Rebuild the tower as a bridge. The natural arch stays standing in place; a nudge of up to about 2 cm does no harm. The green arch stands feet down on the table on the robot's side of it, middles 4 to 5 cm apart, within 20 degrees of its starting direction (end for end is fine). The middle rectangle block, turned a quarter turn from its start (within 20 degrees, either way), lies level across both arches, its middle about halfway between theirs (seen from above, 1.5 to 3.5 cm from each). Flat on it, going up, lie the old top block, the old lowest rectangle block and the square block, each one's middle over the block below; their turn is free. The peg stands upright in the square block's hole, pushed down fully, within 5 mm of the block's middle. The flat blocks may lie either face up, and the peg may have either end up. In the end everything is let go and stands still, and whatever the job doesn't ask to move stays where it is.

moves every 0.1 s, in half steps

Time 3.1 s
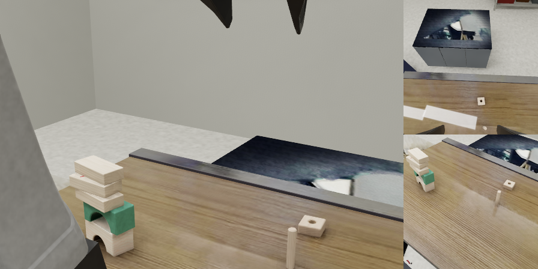C519 R515521394535566566588500453075

R484510502492488499492
R467518505482476496492
R453526505474464495500
R449534511473458493500
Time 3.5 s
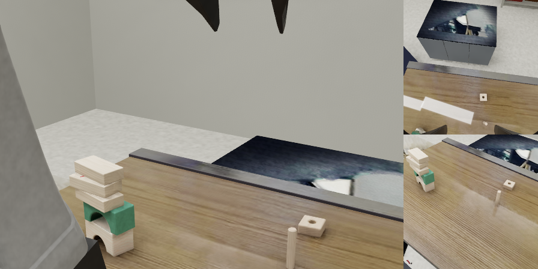C519 R510522394530570565592495462067

R450542513471458493500
R448546513468456495500
R448542513468456495500
R448540513468456495500
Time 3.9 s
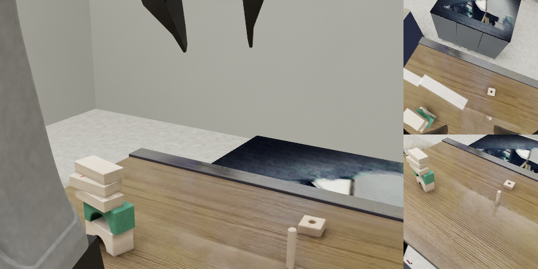C519 R503526395519578559598488484066

R446540513468454495500
R448540513470456495500
R449540511470456495500
R449540509468456495500
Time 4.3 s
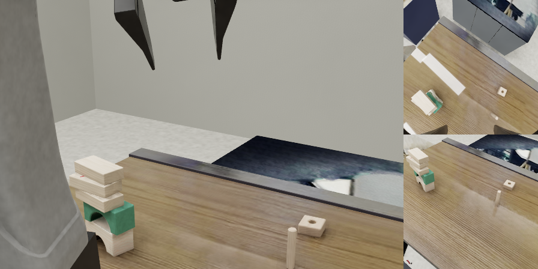C519 R494531396509586550598485508066

R449540509468456495500
R449542511468456495500
R449542509470456495500
R451542509471456493500
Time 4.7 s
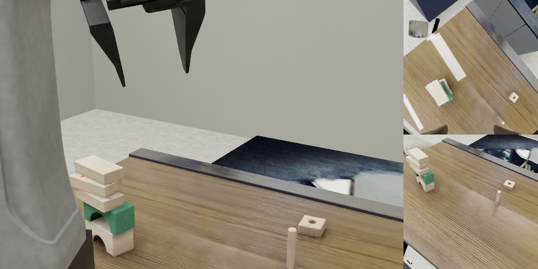C519 R486535397502593538594485532066

R451542507469456493500
R451542507469456493500
R455546508469458493500
R455548506469458493500
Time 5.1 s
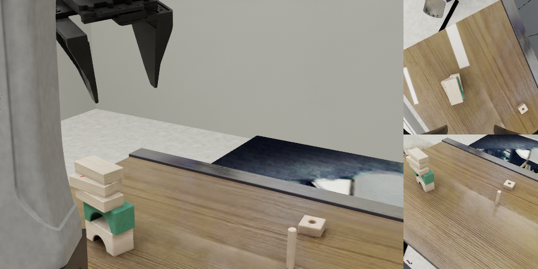C519 R478540399497597524584489554066

R459550504469458493500
R461552504469458493500
R476540502477468494500
R482540500479472494500
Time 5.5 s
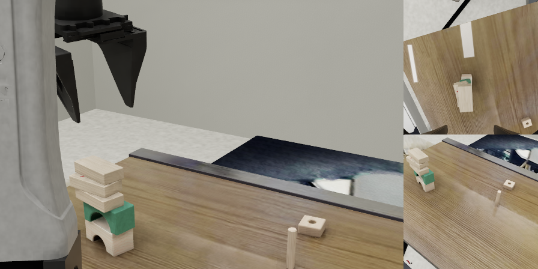C519 R473546399496599511572495569066

R486538499479474494500
R486542501479474494500
R488538499480478496500
R494534497486484497500
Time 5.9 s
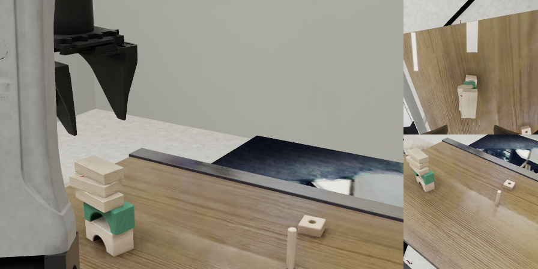C519 R471549400497600504564499577066

R496530496490490497500
R497534494490492497500
R497540492488494497500
R497544488486494497500
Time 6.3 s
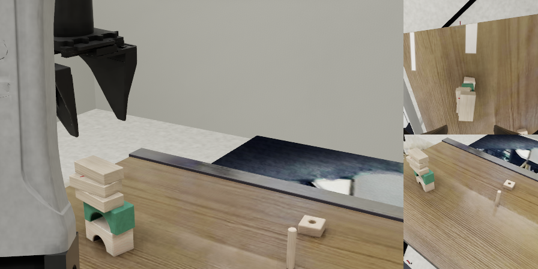C519 R471550401497600505562498578066

R498544484484494496500
R498540484484494496500
R498538484486496497500
R497536486486496497500
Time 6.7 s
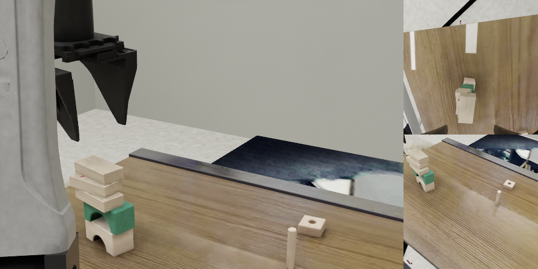C519 R471551401497600505562498579066

R498534484486496497500
R498532484486496497500
R497528486488498497500
R499516492492498497500
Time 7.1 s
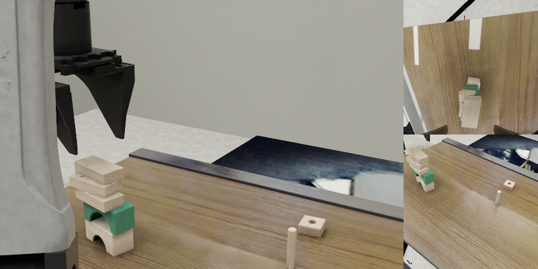C519 R471555399498600499561502579066

R500504498
hold
hold
hold
R498518498
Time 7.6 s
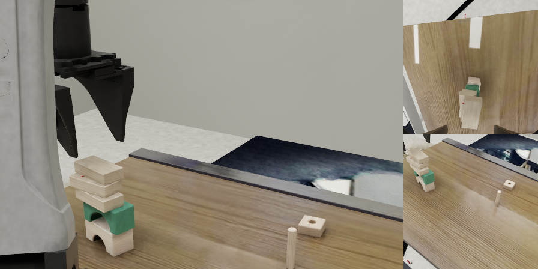C519 R471556399499600499560502580066

R496536498
R496550496500502500500
R497552492
R497540494
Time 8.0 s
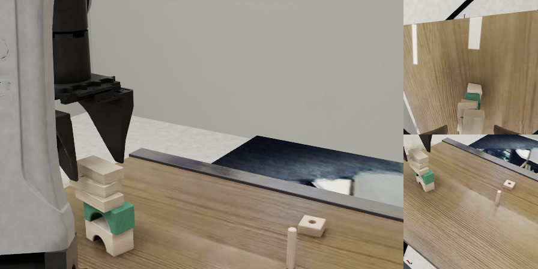C519 R470563399499600499560501580066

R499528494
R498516498
R498508498
R500504498
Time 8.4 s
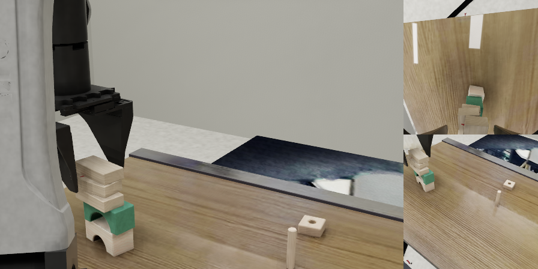C519 R470565399499600499560502580066

R498504498
R498504498
R498504498
hold
hold
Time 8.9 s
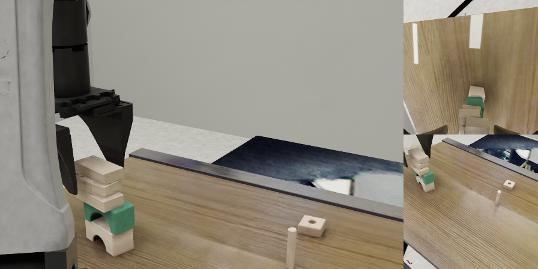C519 R470566399499600499560502580066

hold
hold
R500498502500500500460
R500498502500500500460
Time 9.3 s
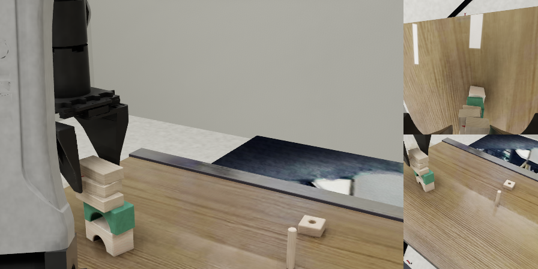C519 R470566398499600499561502579040

R500498502500500500464
R500498502500500500485
R500498502500500500490
R500498502500500500491
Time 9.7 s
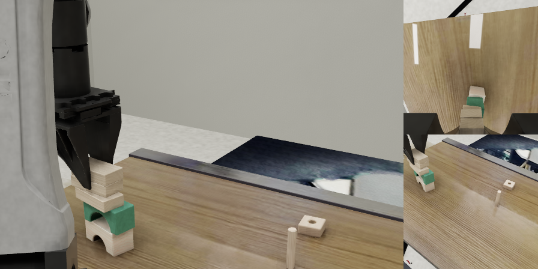C519 R470566398499600499561502579025

R500498502500500500491
R501468508504500502490
R501438514508500503490
R506440525508514503490
R511454529508530501490
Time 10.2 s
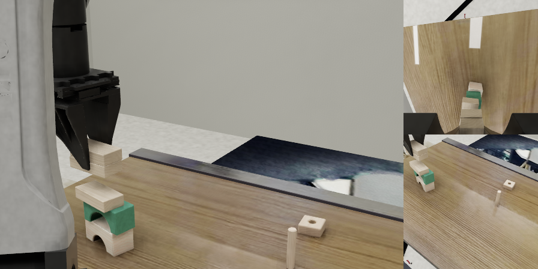C519 R470560400499600499563501578025

R521474528506544501490
R530488525502552502490
R536496526502556502490
R535496528502556502490
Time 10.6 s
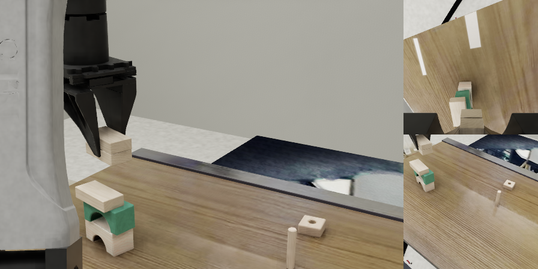C519 R473558404499600500579501561025

R531498527504556500490
R531500527504556500490
R532504525502556500490
R532506525502556500490
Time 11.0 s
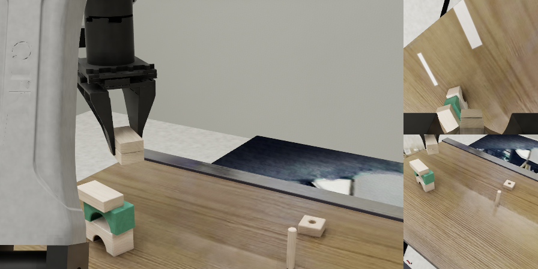C519 R477560408499600500592501538025

R531512529504558500490
R531514531506558501490
R529518529506558501490
R527520527506558501490
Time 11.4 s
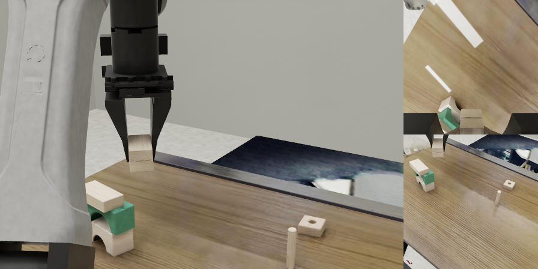C519 R481564411499600500599501511025

R521530514502556500490
R516540502498556502490
R513542495498558502490
R509546489494558501490
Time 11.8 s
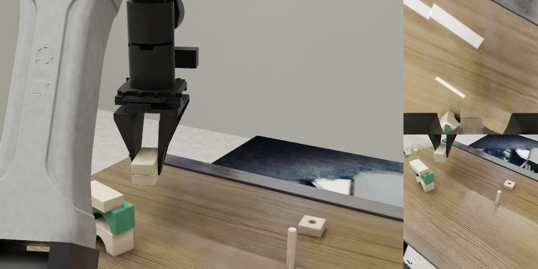C519 R483569412500600501599500485025

R507546491496558502490
R505544492496558502490
R507540491496556502490
R507536491496552502490
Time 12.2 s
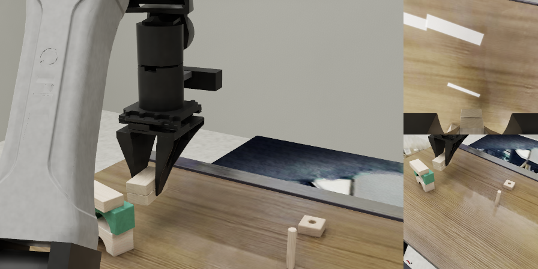C519 R482575412500600501592500460025

R507532493498546502490
R507528493498534502490
R507524493498526502490
R509524493498520502490
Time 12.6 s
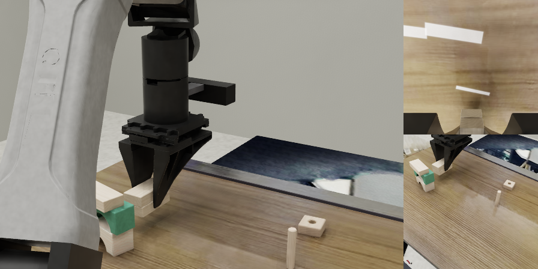C519 R482579412500600501584500446025

R509524493498516502490
R509522491496514502490
R509516491496510502490
R509512493498508502490
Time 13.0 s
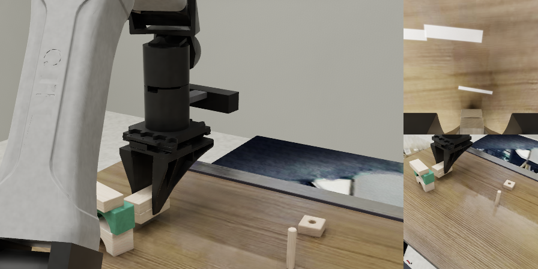C519 R482581412500600500582500442025

R511510493498506502490
R511508493
R511508493
R511508493
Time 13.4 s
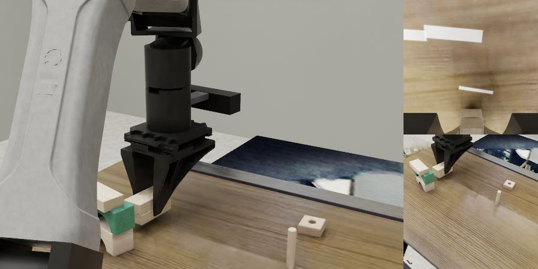C519 R483581412500600500581500441025

R507506493
R503504494
hold
hold
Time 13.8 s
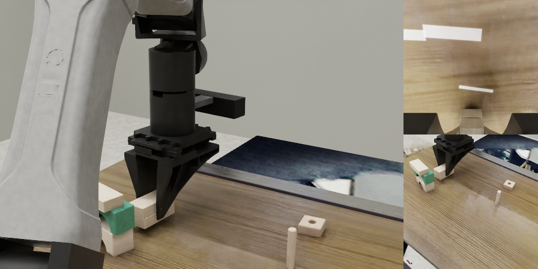C519 R483582411500600499580499440025

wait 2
R500504500
R500508498498500500490
R498510496
R498512496496500500490
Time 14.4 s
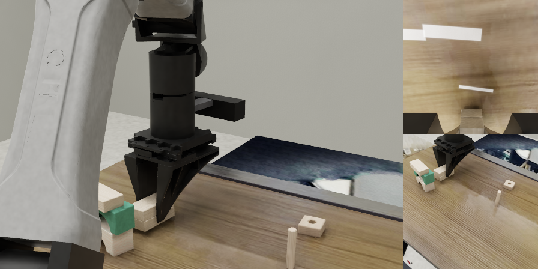C519 R483583411500600498580499440025

R500508496496500500533
R500504498498500500533
R500502500498500500525
hold
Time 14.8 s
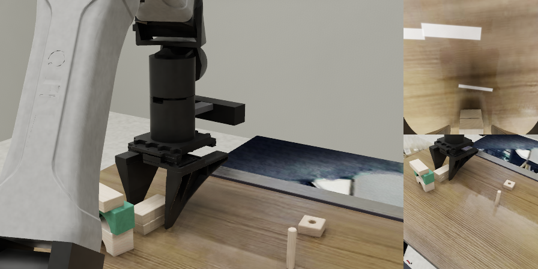C519 R483584411500600497580498440058

hold
hold
hold
R501462510504500498500
R502426518508500499500
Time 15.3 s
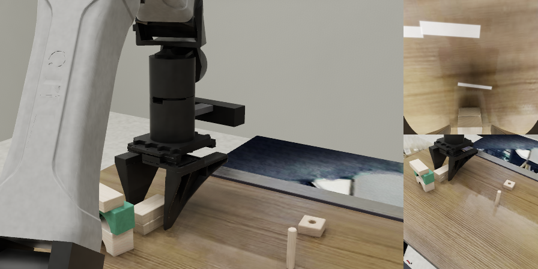C519 R483583409500600495580497440058

R496402516512502497517
R491388513516504498517
R468386477514510497507
R452386457514516497500
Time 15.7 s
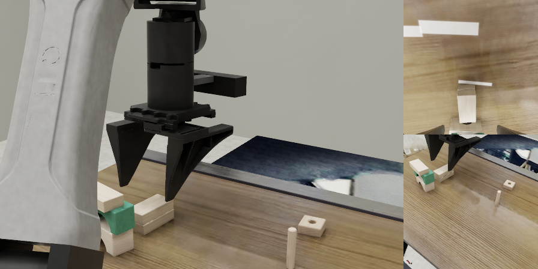C519 R482570407500600495578497437075

R437400445514516497500
R432420441510516497500
R446458460510514499500
R460482474510512499500
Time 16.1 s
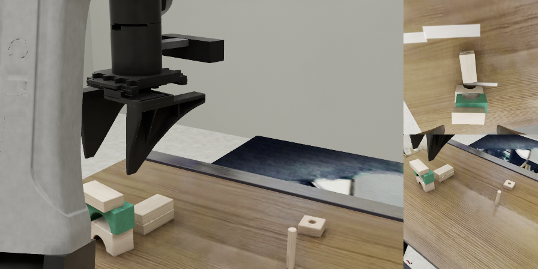C519 R473561399501600498573498431075

R475500485506508499500
R483504492506504499500
R488502497506500499500
R490500497
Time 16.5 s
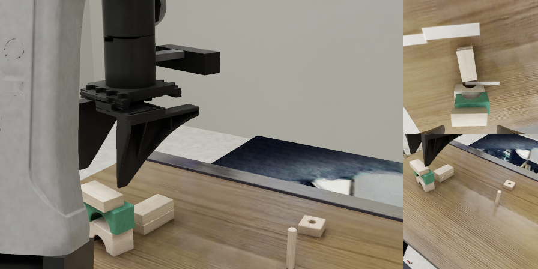C519 R471564398501600498570498429075

R490500499
R490502497504498500500
R490502497
R490500497
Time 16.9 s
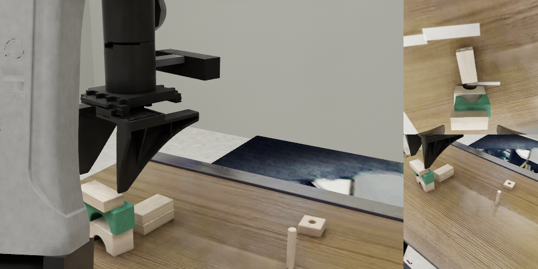C519 R471565398501600498570498429075

R492498497
R492496497
R492494497
R492494497
R492494497
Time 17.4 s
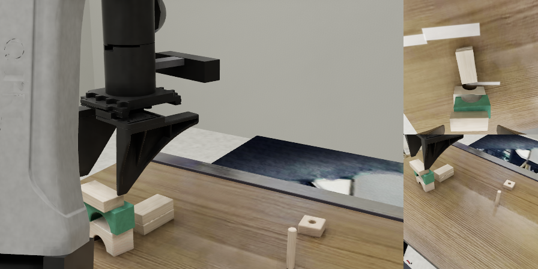C519 R471566397501600498570498429075

R492492499
R494490501
R498490502
R500492502
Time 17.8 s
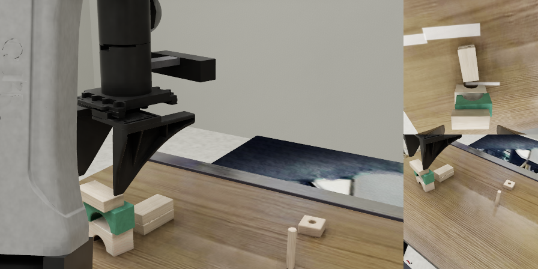C519 R470565397501600498571498429075

R500494500
hold
hold
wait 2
R500514500
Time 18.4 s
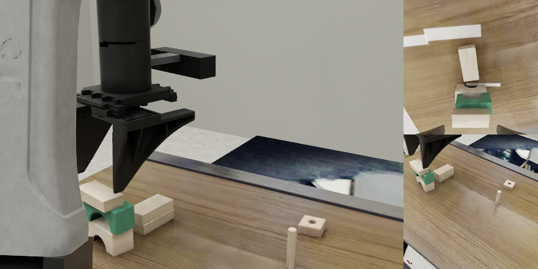C519 R470565397501600500571499429075

R498526498
R498528496
R498524496
R500514498
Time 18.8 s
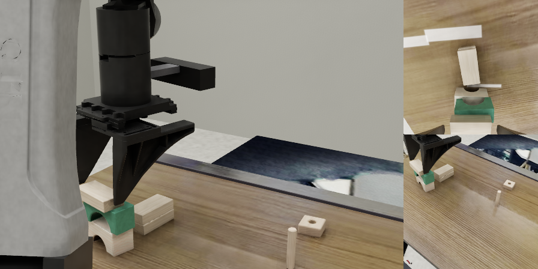C519 R470568397501600500571500429075

R500510498
R500508498
R500506500
R500506500
R500506500
R500506500
R500506500
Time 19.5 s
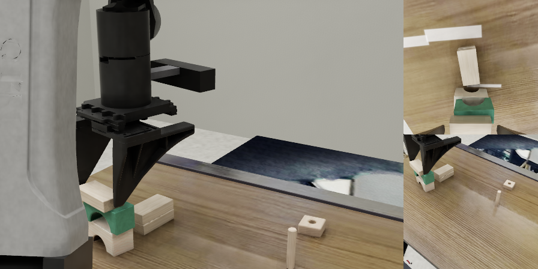C519 R470569397501600500571500429075

R500506500498500500471
R500506500498500500471
R500506500498500500486
R500506500498500500493
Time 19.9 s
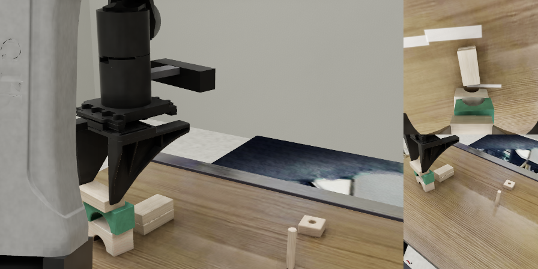C519 R470569397501600500571500429054

R500506500498500500493
R500504500498502500493
R499478506502500500490
R501450512506500501490
R513440513508500501490
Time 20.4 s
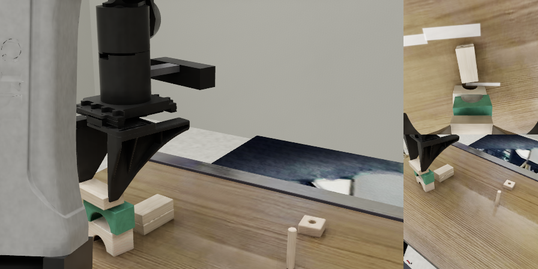C519 R470567397501600499571499429054

R526440517510498499490
R554452505510494499490
R580458500508492499490
R572464499508492499490
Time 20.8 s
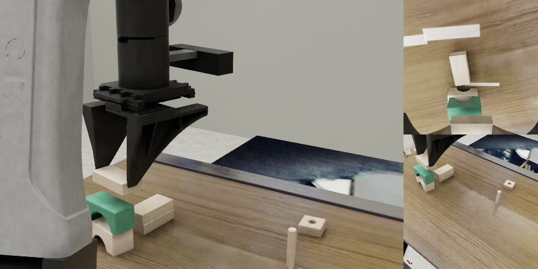C519 R477563397501600499571499429054

R574472499508488499490
R579484496506486499490
R577488496504486498490
R575506491502486498490
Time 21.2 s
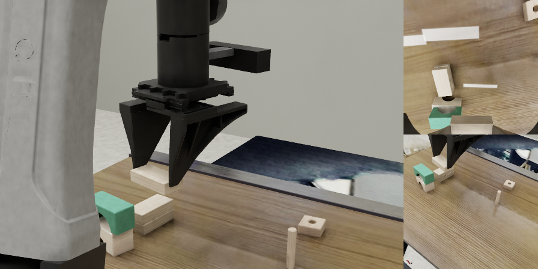C519 R488563395500600499573499432054

R565522488502484500490
R553538489502486500490
R540548484498486500490
R522554482496488502490
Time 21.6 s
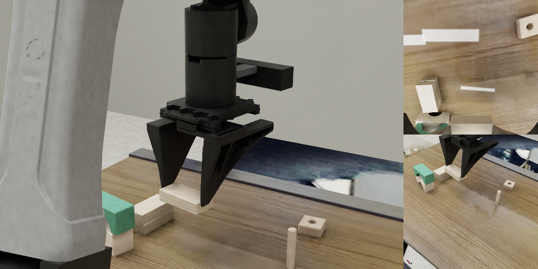C519 R495569395501600501577500436054

R514550485496488502490
R509540487498492502490
R509532489498494500490
R509522489
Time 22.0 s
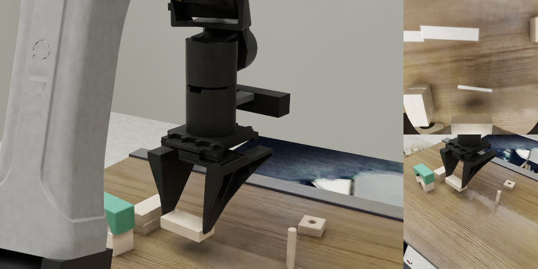C519 R495577394500600500579500439054

R509518491
R509516493
R509516493500496502490
R509518491
